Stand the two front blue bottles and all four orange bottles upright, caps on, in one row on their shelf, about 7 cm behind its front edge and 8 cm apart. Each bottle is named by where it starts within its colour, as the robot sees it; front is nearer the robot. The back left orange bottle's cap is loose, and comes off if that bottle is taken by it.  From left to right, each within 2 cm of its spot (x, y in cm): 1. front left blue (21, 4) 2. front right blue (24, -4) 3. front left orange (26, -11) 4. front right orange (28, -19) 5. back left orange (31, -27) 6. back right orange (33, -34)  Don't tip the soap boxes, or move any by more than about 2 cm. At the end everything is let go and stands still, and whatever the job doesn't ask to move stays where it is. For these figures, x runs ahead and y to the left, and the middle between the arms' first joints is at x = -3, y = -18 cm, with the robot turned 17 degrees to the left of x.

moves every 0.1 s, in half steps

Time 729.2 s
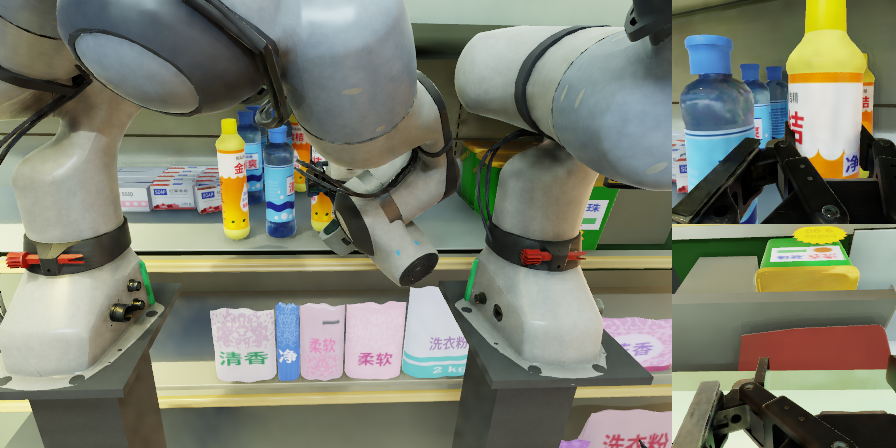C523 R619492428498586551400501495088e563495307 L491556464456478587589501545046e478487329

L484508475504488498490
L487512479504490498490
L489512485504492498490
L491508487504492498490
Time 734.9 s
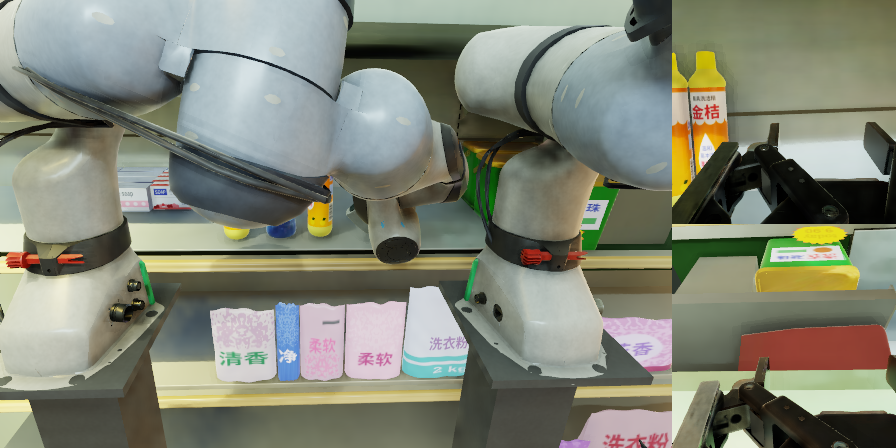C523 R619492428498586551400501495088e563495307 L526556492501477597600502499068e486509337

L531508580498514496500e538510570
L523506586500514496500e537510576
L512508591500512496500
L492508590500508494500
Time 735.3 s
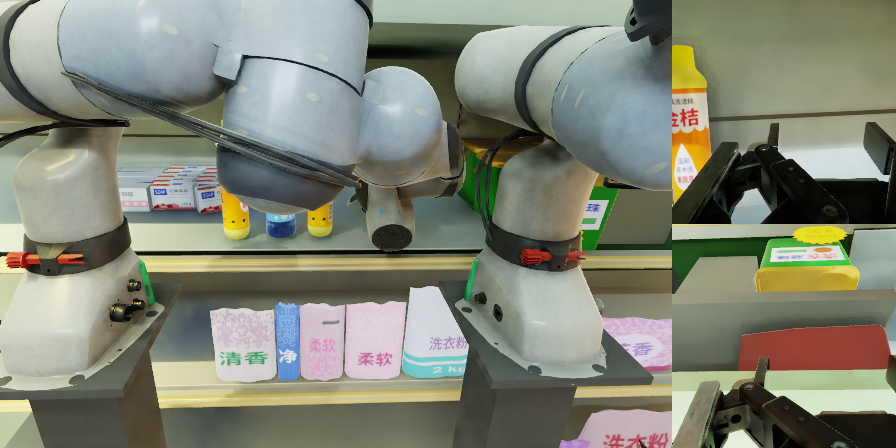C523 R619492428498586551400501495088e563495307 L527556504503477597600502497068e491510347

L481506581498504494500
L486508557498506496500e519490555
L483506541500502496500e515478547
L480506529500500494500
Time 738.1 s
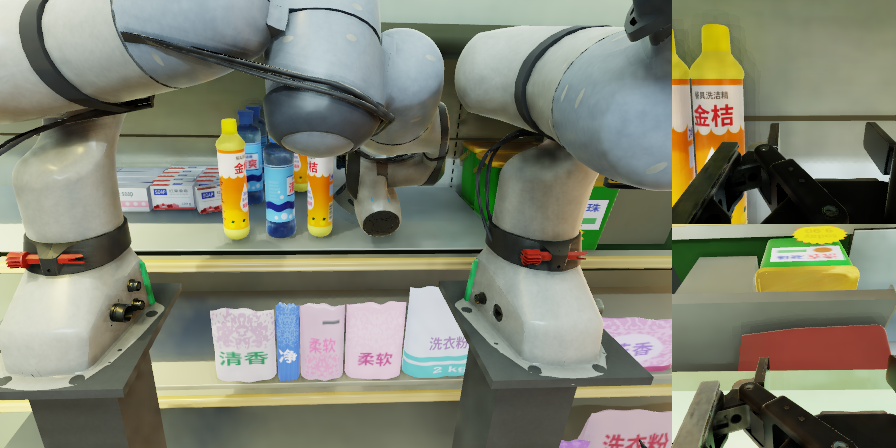C523 R619492428498586551400501495088e563495307 L515557519493478597600499507068e496501363

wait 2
L492498505502496502500
L481498511502490502500
L463500520502478500500
L444502527500466498500
L430504534500456498495
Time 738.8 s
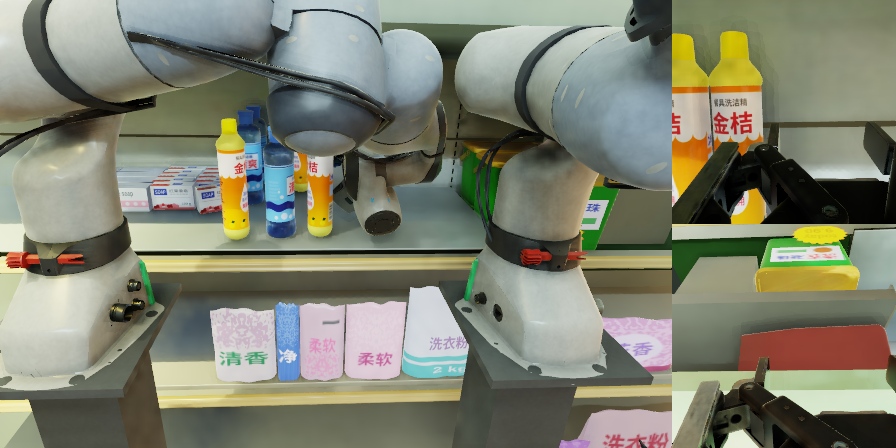C523 R619492428498586551400501495088e563495307 L509556521485475596599501516068e496502366

L424506537498450496495
L424508535496446494495
L428508530495446492500
L444508523493450492500
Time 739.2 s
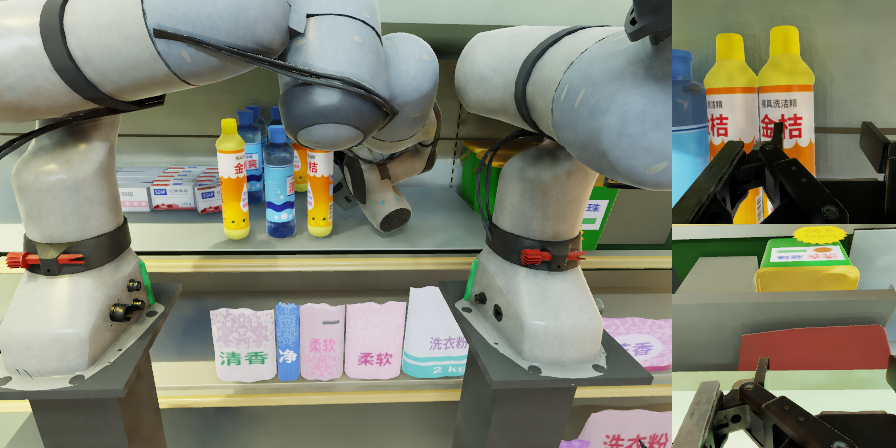C523 R619492428498586551400501495088e563495307 L497556527463473589592502539063e497502375

L457508515493454492500
L469506514493460490500e499490556
L473506514493464490500
L475506520493472492500
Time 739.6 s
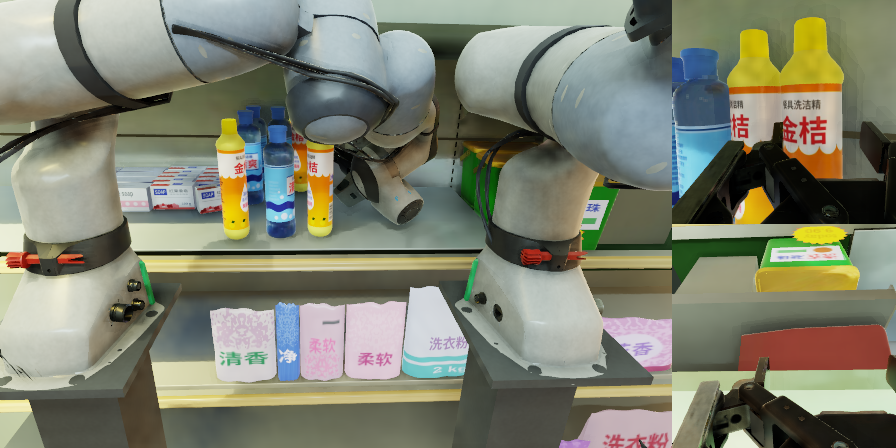C523 R619492428498586551400501495088e563495307 L492556530448473581584501555063e497502383

L476508525495478492500
L477512523495484492500
L481512519495488492500
L485512513494490494500
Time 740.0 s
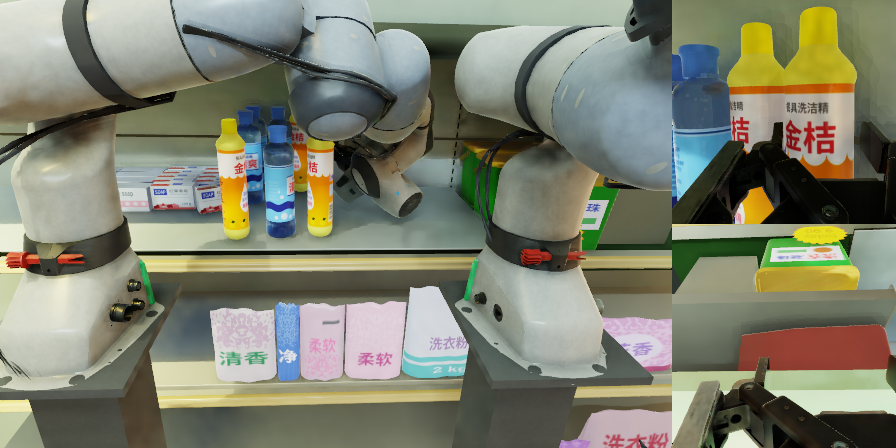C523 R619492428498586551400501495088e563495307 L488556534443474578581501559063e497503388

L492510507496492494500
L498512504496494494500
L500512500496494494500
L500512500496494494500
L500510500496494494500
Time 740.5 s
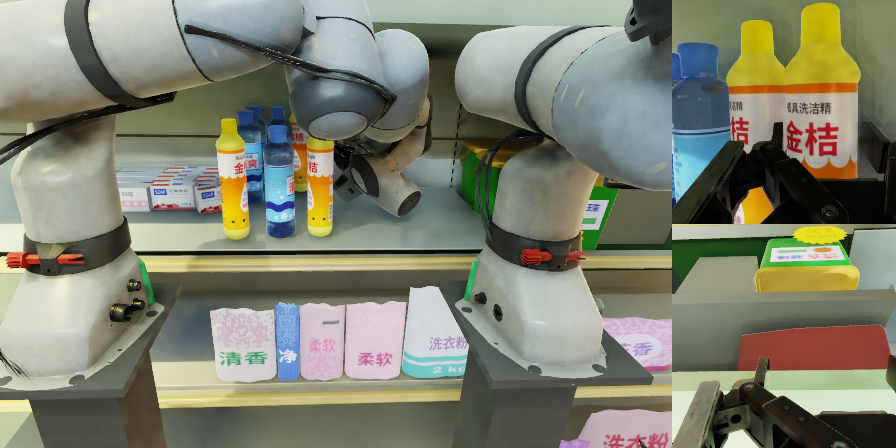C523 R619492428498586551400501495088e563495307 L488556534442475578580500560063e496503389

L500510500496494494500
L500508500496496496500
L500506500498496498460
L500504500498498500460
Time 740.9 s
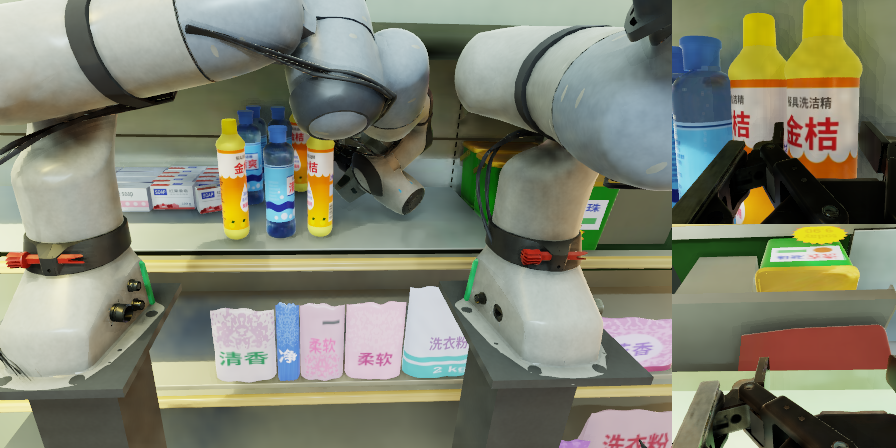C523 R619492428498586551400501495088e563495307 L487557534440477577579500562055e496503390

L500502500500500500460
L500500500500500500460
L500500500500500500460
L500500500500500500460
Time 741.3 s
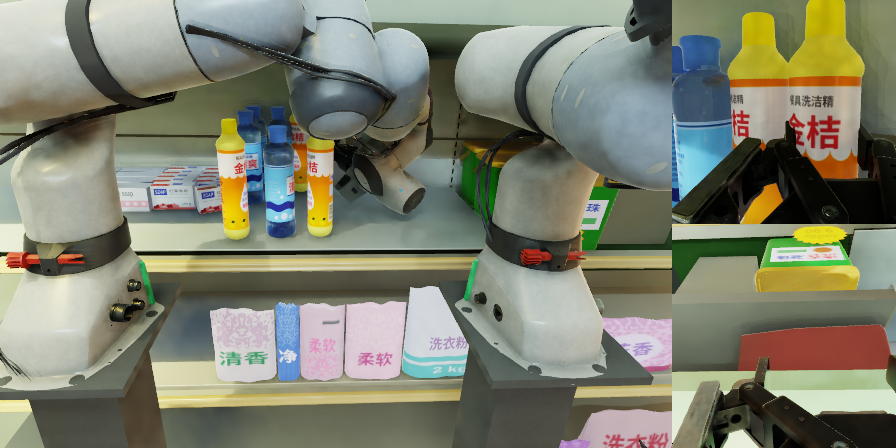C523 R619492428498586551400501495088e563495307 L488557534440477577579500562045e496503390

L500500500500500500460
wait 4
L500496500
L500490500
L500484500
L500478500
L500478500
L500478500
L500478500
L500478500
L500478500
L500480500
L500482498
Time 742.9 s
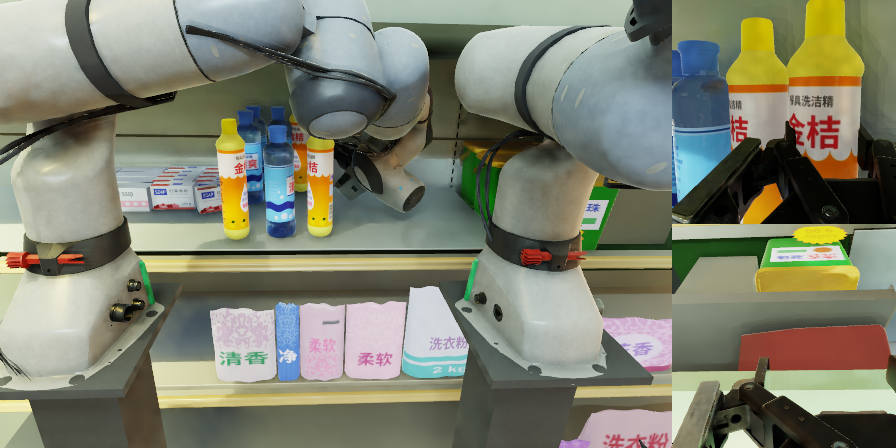C523 R619492428498586551400501495088e563495307 L488555535440477576579500562045e496502390

L500488496
L498494494
L496498494
L494500496
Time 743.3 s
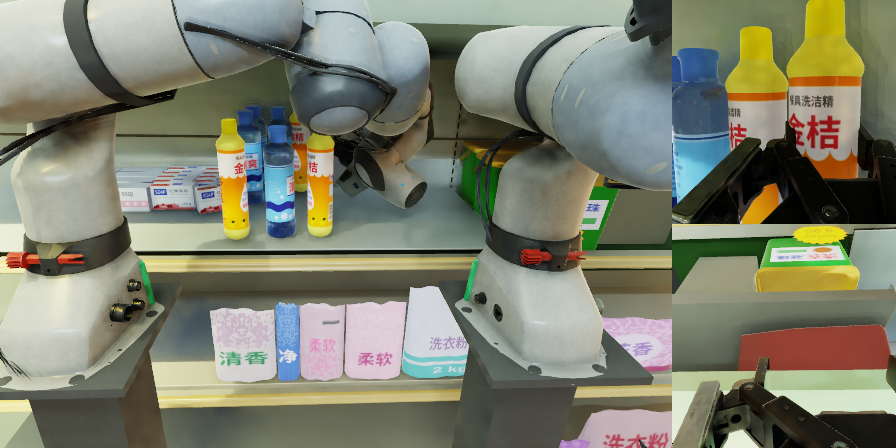C523 R619492428498586551400501495088e563495307 L488554535440478576579499562045e496501389

L494500498
hold
hold
hold
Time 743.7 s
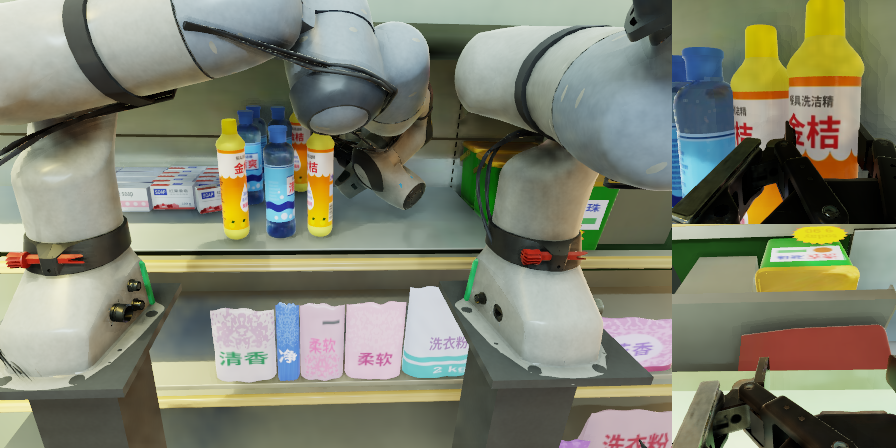C523 R619492428498586551400501495088e563495307 L487555534439478576578500562045e496501389

L504498502
L504498502
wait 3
L513500491502504500490
L523500477502506500490
L534500466502514500490
L541500456502520500490
L545500453502530500490
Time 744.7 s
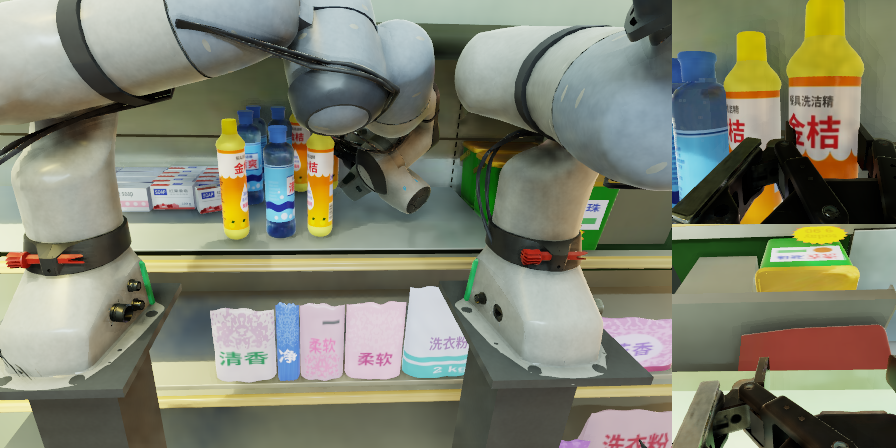C523 R619492428498586551400501495088e563495307 L493555530445477581583501556045e497500384

L545500453502536498490
L547498459502544498490
L548498463502548498490
L552496469502548498490
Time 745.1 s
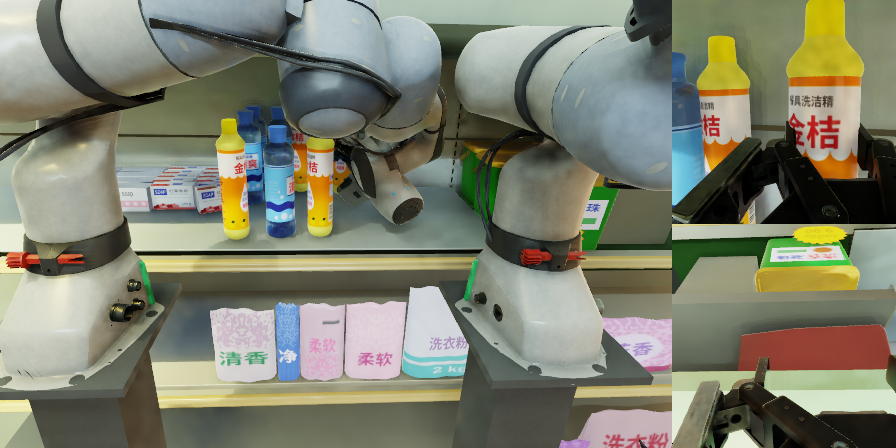C523 R619492428498586551400501495088e563495307 L503555525466478591594501535045e497499373

L556496473502548496490
L567494478504550496490e494546432
L577494481504552498490e494560437
L587492479508552499490
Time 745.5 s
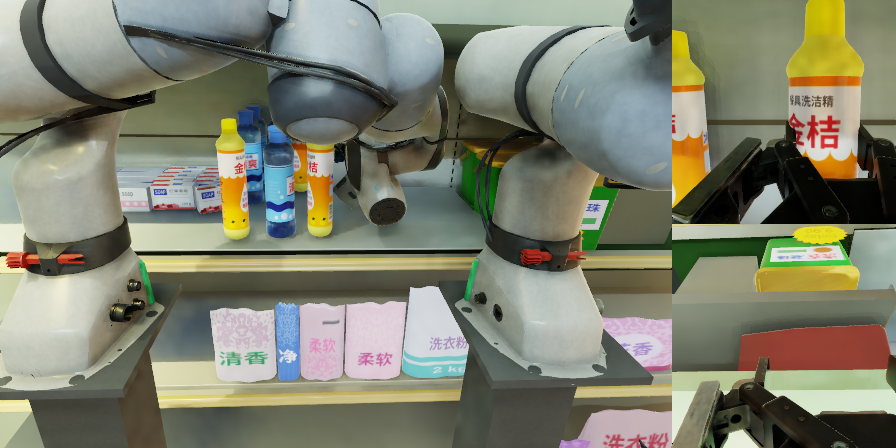C523 R619492428498586551400501495088e563495307 L513556520489482598599500511045e496499364

L594492476510554499490
L573494483512540499490
L573496479512540499490e496554470
L578496473512542499490e496544474
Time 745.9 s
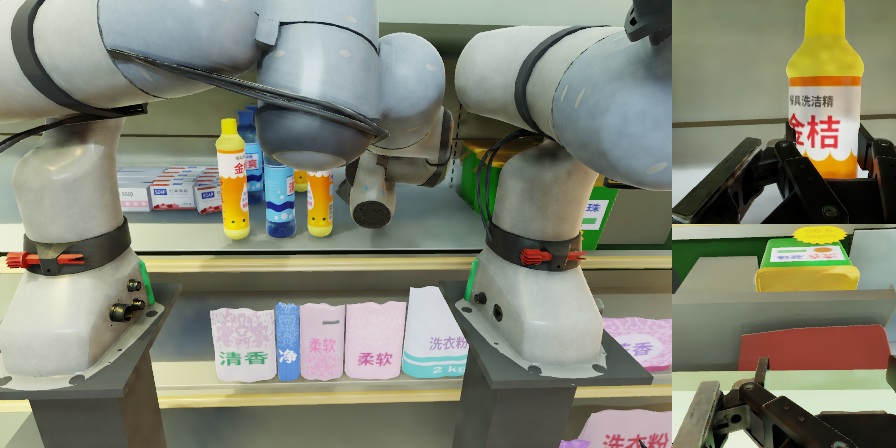C523 R619492428498586551400501495088e563495307 L523556517508482598600500492045e495503358

L568494476510536499490
L568492464510536497490
L573494452510538497490
L567494452510536495490e492520471
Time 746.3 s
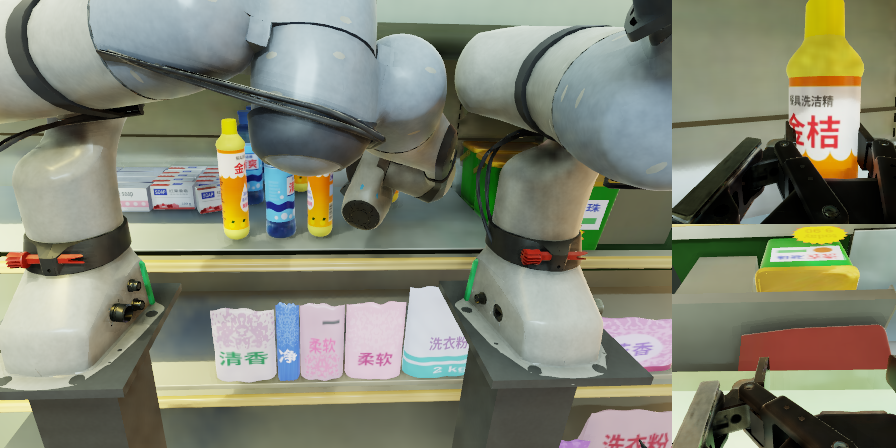C523 R619492428498586551400501495088e563495307 L535555511527483595596500473045e494504355

L566494440512536495490e490516465
L562496432510536495490
L557498429508534495490
L551496421506534494490
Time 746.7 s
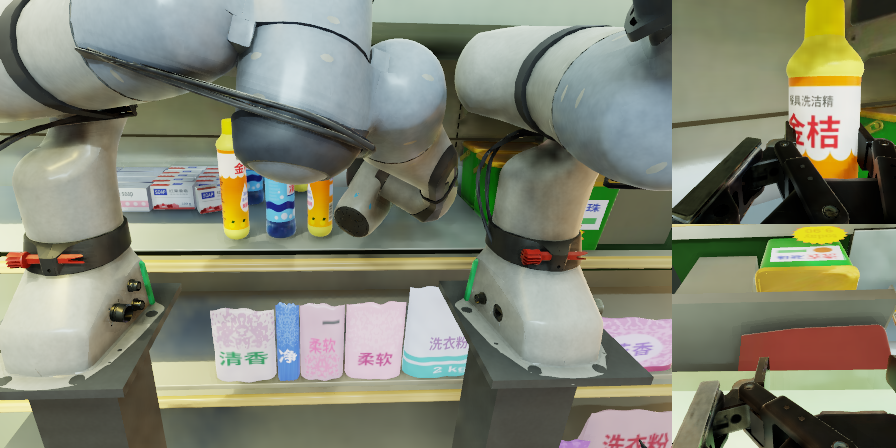C523 R619492428498586551400501495088e563495307 L544556501542481589591501458045e492504349

L547494415504532492490e479498451
L541494416504530492490e479494455
L536494412504526492490
L530494408502524492490
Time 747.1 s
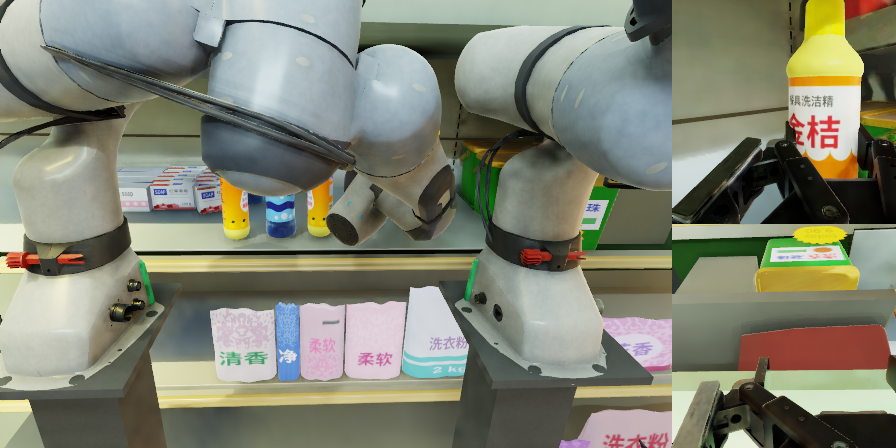C523 R619492428498586551400501495088e563495307 L551556489554480582584502446045e489504341

L526492409500522492490
L522490407500520492490
L518490411500518492490
L513490425500516492490
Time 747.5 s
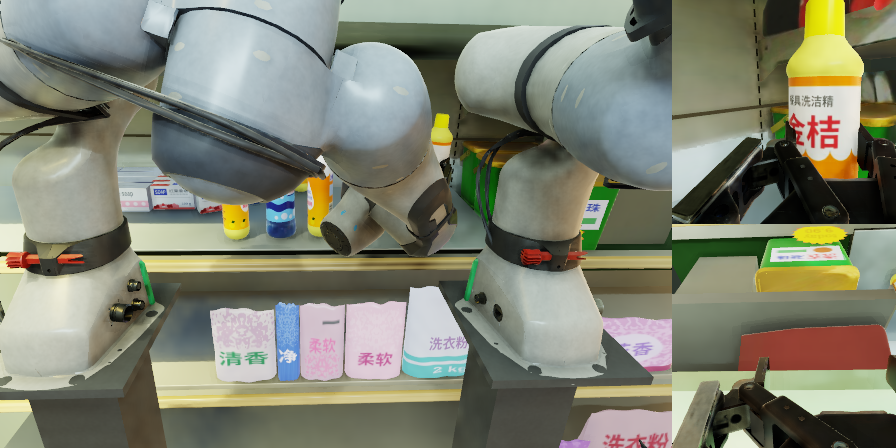C523 R619492428498586551400501495088e563495307 L554556475561480577579503438045e484503333

L508490436500514492490
L505492448500512492490
L503492458500510492490
L504492468500508492490
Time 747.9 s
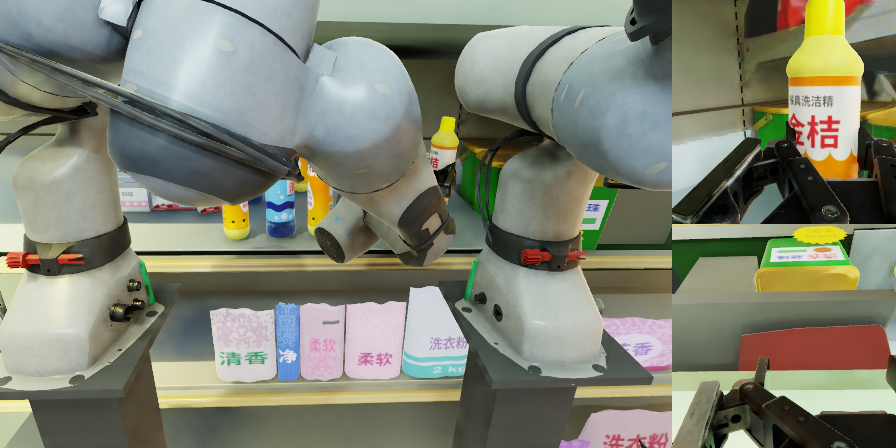C523 R619492428498586551400501495088e563495307 L555556468564480574576503435045e481502329

L504494472501506490490
L503494476501506490490
L503496476501506490490
L501494482501504490490
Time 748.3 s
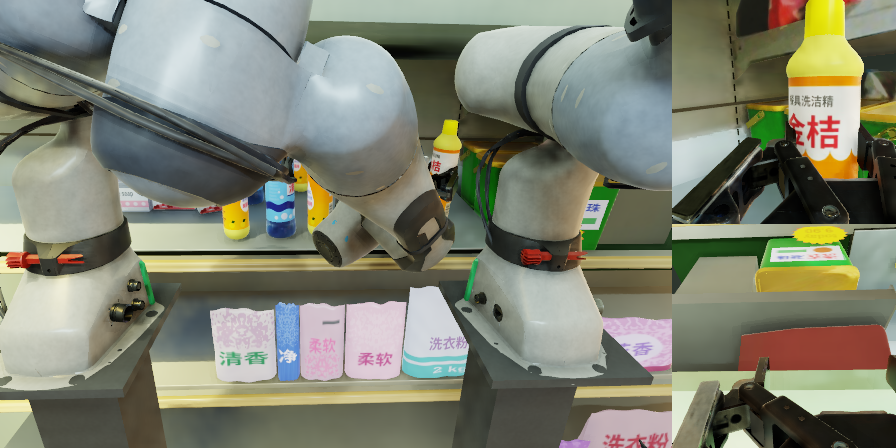C523 R619492428498586551400501495088e563495307 L556557465566480573575503434045e479502327

L501496488501504490490
L500502492501502490490
L498508494499502490490
L498508494499502490490
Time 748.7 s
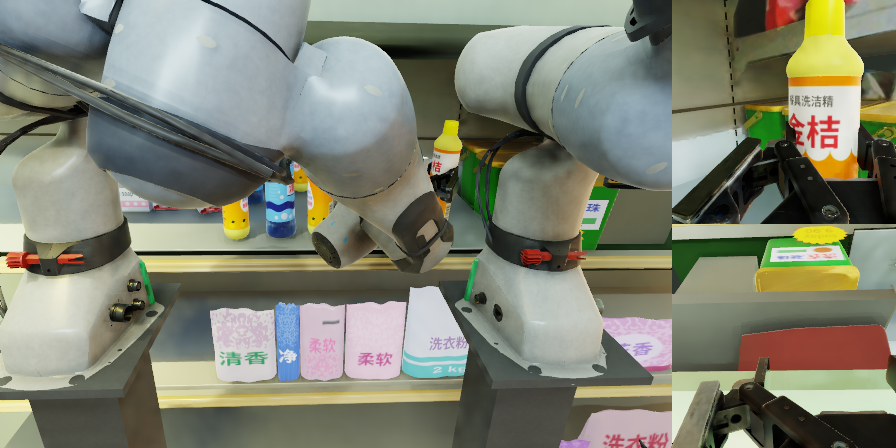C523 R619492428498586551400501495088e563495307 L556557464566480572574503433045e479502327

L500506494499502490490
L500508494499502490490
L500508494499502490490
L500508496499500490490
L500508496499500490490
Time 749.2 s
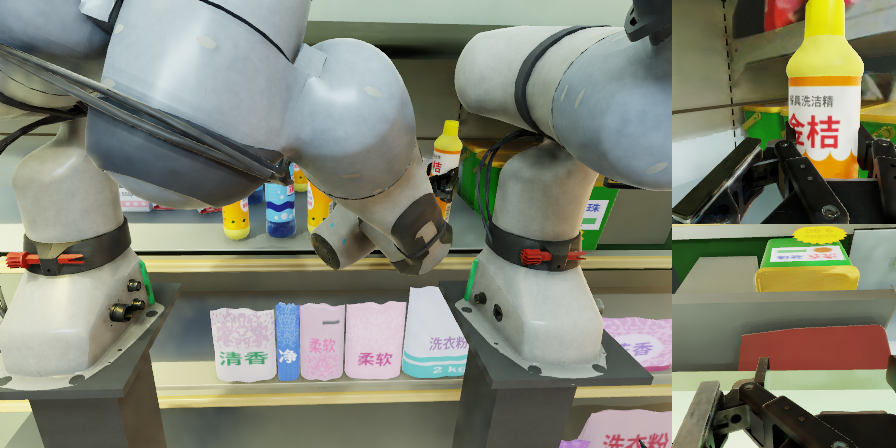C523 R619492428498586551400501495088e563495307 L556557463566479572574503433045e479502327

L498508498499500490490
L500506500498500494490
L502506502
L504508502
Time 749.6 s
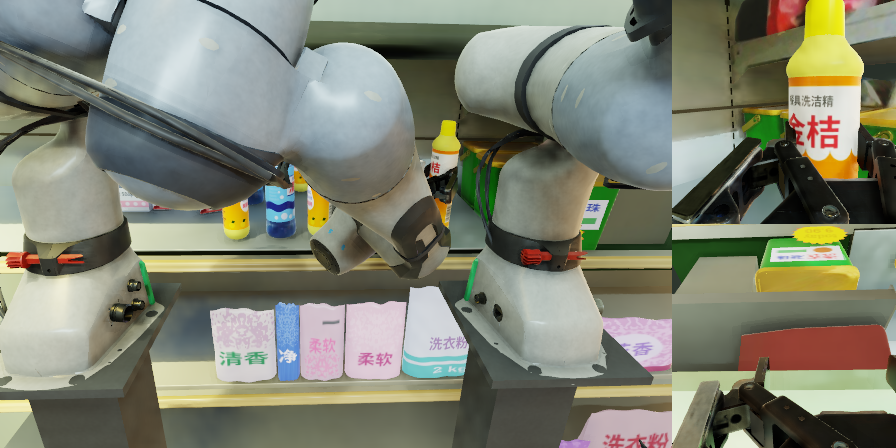C523 R619492428498586551400501495088e563495307 L555557463566477572574500432045e479502327

L504506500
L504506500
L506506500
L506506500
L506506498
L504506498
L504506498
L504506498
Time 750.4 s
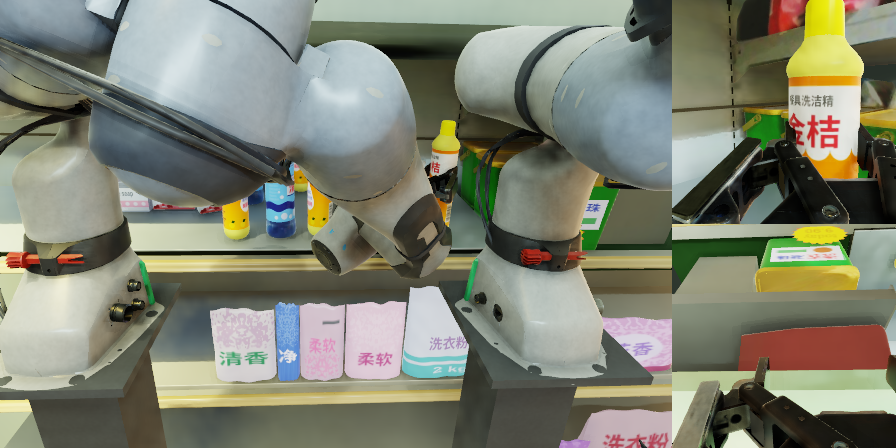C523 R619492428498586551400501495088e563495307 L555557463565477572574499433045e480502327

L504506498500500502522
L502506498500500502522
L502506498500500502522
L500504500500500502516
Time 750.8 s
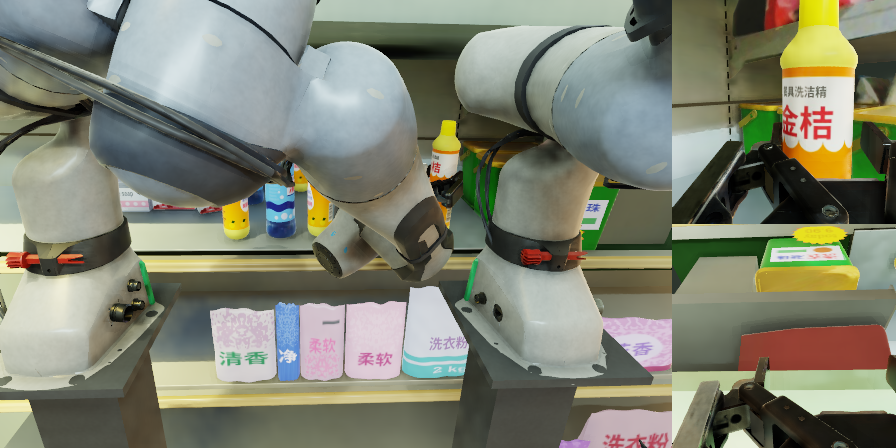C523 R619492428498586551400501495088e563495307 L557559462566477571573499432065e480502328

L496496506
L491490509
L491490509
L494490506
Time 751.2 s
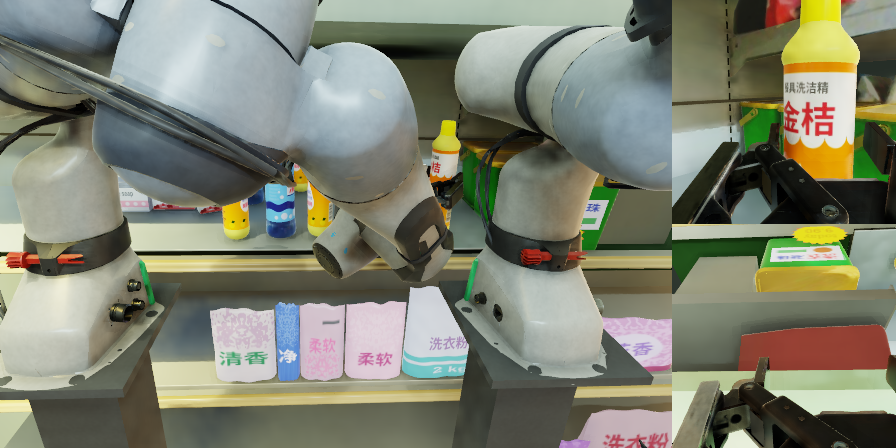C523 R619492428498586551400501495088e563495307 L556559463566478572574499432067e480502328

L496490504
L496492500
L496494498
L496498498
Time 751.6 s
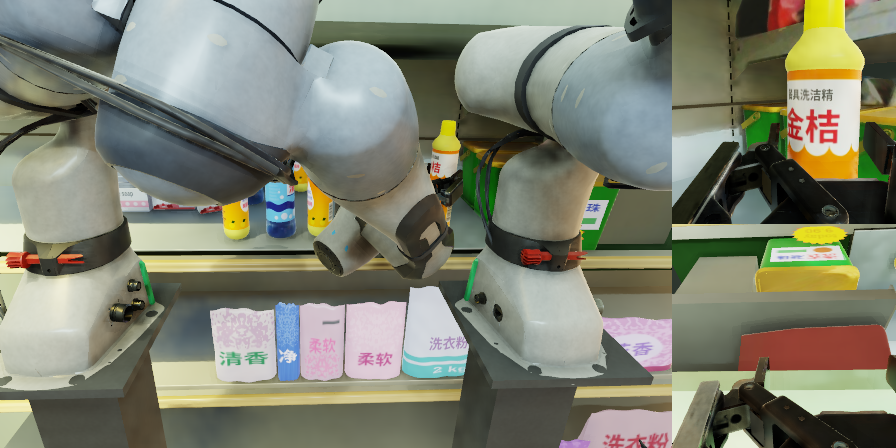C523 R619492428498586551400501495088e563495307 L556558464565477572574499433067e480502328

L483498483500498502500
L472500468
L451498449500490500500
L434496436500482498500
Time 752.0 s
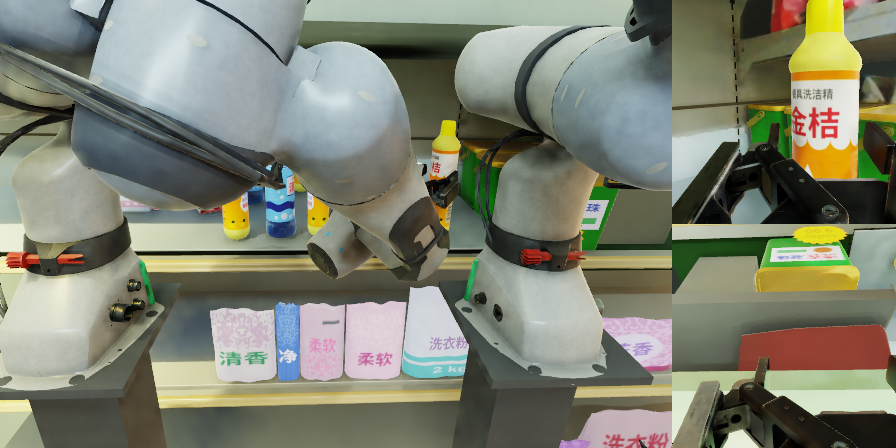C523 R619492428498586551400501495088e563495307 L552558461564477574576501435067e477501325

L442498440500482498500
L434500440498474500500
L423500447496466498500
L436500462496470498500
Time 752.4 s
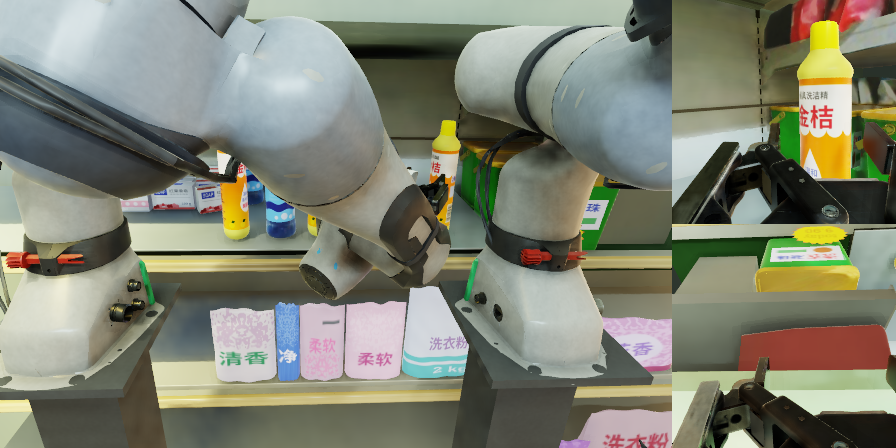C523 R619492428498586551400501495088e563495307 L543558452554476580583501444067e470497318

L430502466494464500500
L418502469496456500500
L403502478496448500500e478432503
L399500482496448498500
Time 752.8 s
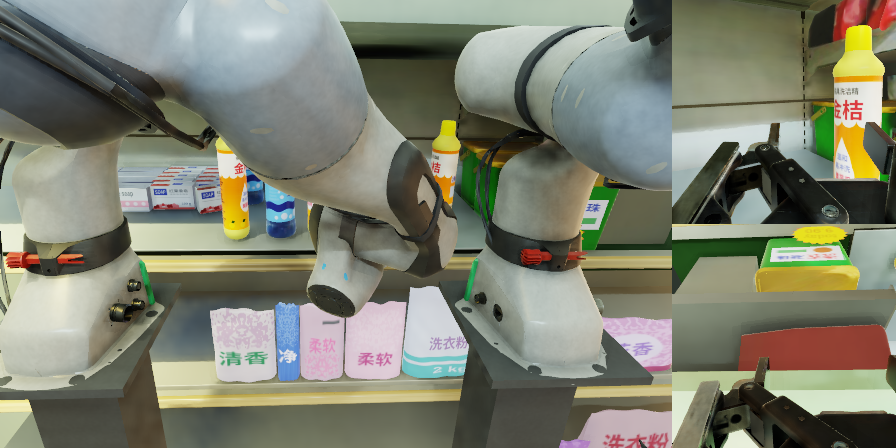C523 R619492428498586551400501495088e563495307 L534558449538477590592501461067e467490317

L406496496498454498500
L411494510500458498500
L424496531500464498500
L435498546500468498500
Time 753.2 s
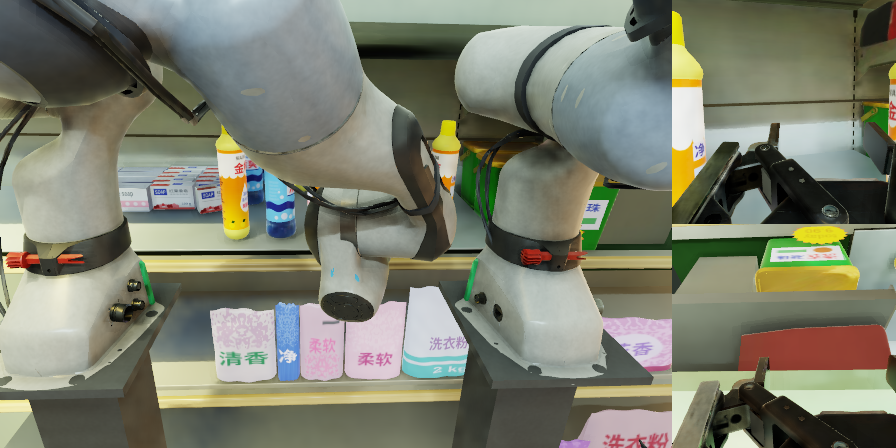C523 R619492428498586551400501495088e563495307 L520557451517477596598500483067e466485318

L456500563500474498500
L471500574500478498500
L499500582500484498500
L527500588500492498500
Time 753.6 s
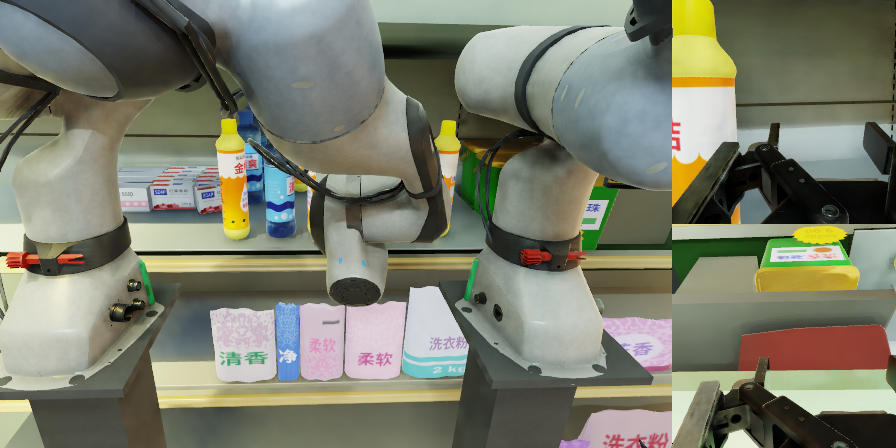C523 R619492428498586551400501495088e563495307 L514557461506478597600500493067e472485324

L545500585e552546539
L561502588502506500500e550562535
L568502590504510502500
L576504591508514504500
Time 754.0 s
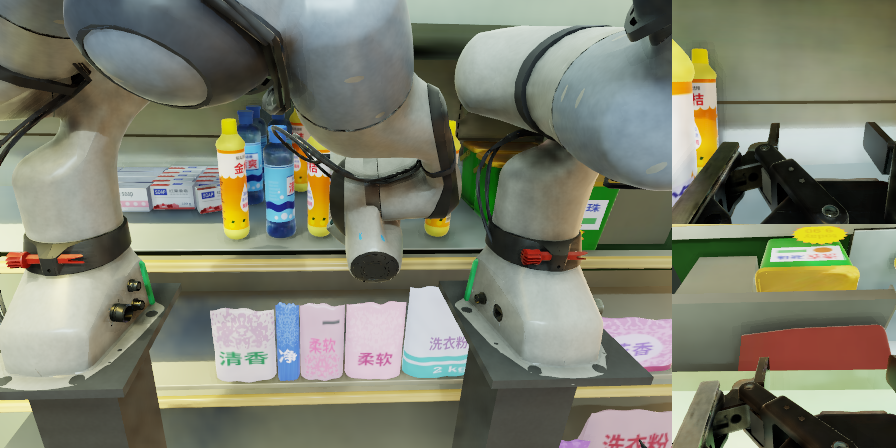C523 R619492428498586551400501495088e563495307 L519556473504481598600498495067e479487331

L564506574508514502500
L563508576508516502500
L565508580508518500500
L569506588508518499500
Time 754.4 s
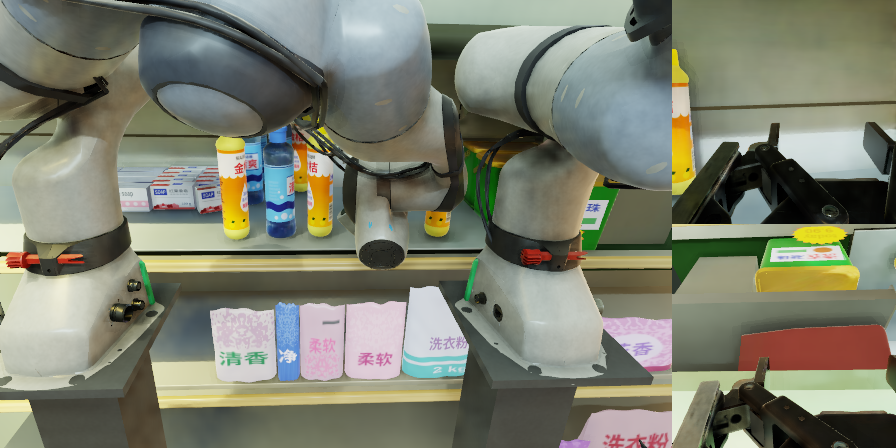C523 R619492428498586551400501495088e563495307 L525556483508480598600500492067e484492336

L560506574506516498500
L553508581506514498500
L551510587506516498500e535578550
L547510583506516498500e533572550
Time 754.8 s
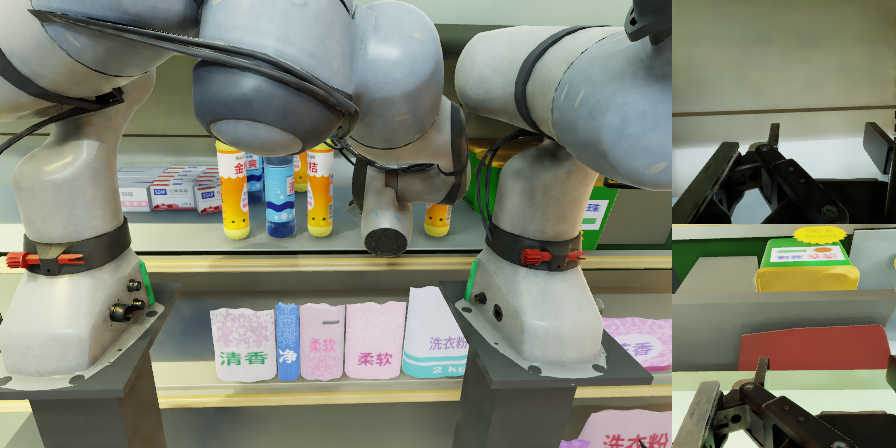C523 R619492428498586551400501495088e563495307 L530556494511479597599500489067e489497343

L534510592506514498500
L524512598504510498500
L519512575504510498500
L503512574504506500500
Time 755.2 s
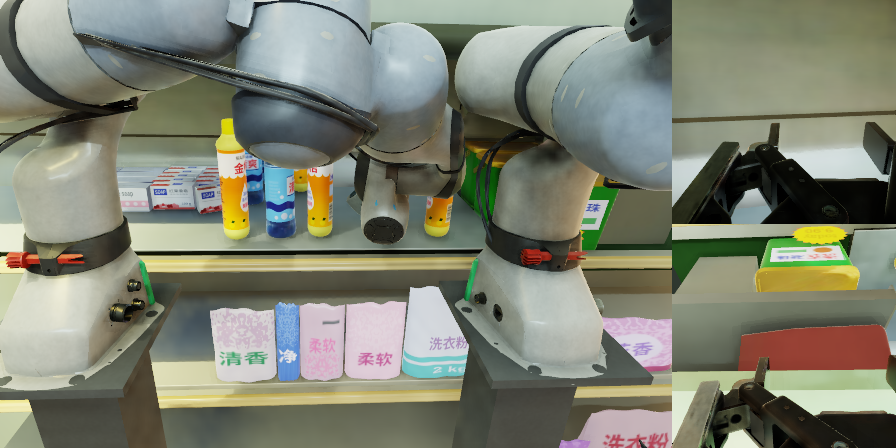C523 R619492428498586551400501495088e563495307 L530556505511479597599500489067e493501351

L489512573504502500500
L467512572504496500500e519526555
L451512571504490498500e516518557
L456512557504490498500
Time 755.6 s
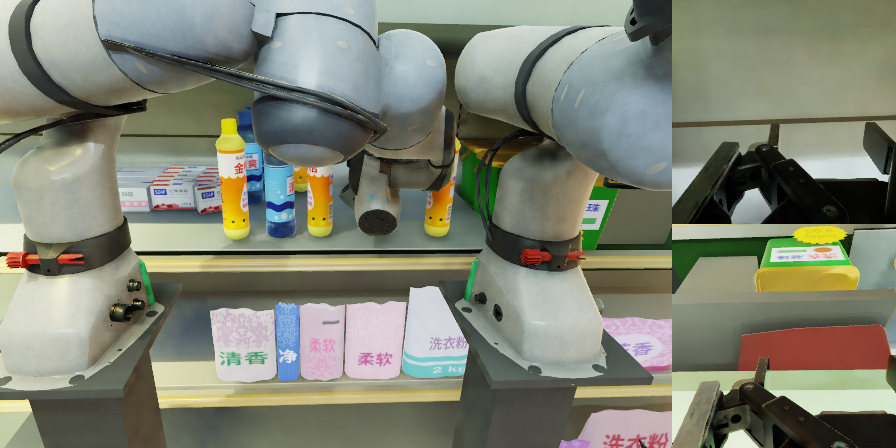C523 R619492428498586551400501495088e563495307 L523556515505479598600500495067e495502358

L449512545504484500500
L444512531504480500500
L442510522504476500500
L457510513504480498500
